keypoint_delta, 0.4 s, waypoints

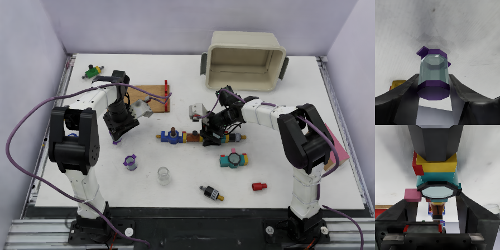R 72 924 522, -69 72 -1, 1 0 -100, 63. L -251 892 510, 0 100 -1, 52 0 -86, 34. Camera 954, 1 85 52, 100 -1 0

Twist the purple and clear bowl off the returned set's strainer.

R500500500500500496500500505 L500516500483500529518500471
